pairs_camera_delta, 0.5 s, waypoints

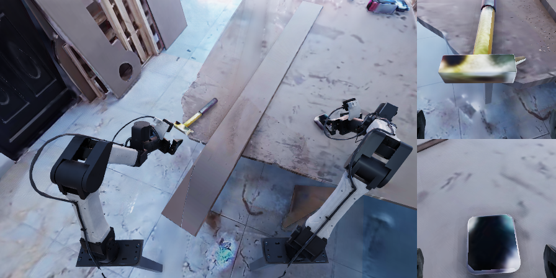R 543 -87 959, -33 -32 89, 92 -32 23, 98. L -160 -15 966, 53 -30 79, 80 50 -35, 98. Camera 837, -1 -55 -83

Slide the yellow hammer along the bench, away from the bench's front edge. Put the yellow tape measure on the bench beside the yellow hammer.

R: position x=-1 y=-2 z=-1 rotation rx=+0.8 ry=-1.2 rz=-0.5 | L: position x=+1 y=-8 z=-2 rotation rx=+1.4 ry=+0.5 rz=-0.4
